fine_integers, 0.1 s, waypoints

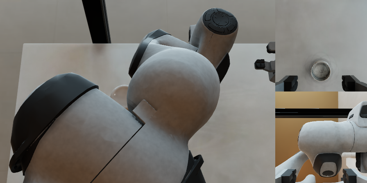R 457 -244 286, -1 100 -1, 0 -1 -100, 62. L 507 -141 56, 0 1 -100, 100 1 0, 61. Camera 143 14 915, 35 0 -94, 0 -100 0
45719,-24429,28634,-15761,-65,24,6210,50659,-14122,5564,-22051,-22253,-36,6070

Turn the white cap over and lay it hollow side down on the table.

45645,-24439,28604,-15734,-51,21,6191,50859,-14121,3564,-22161,-22239,35,6153
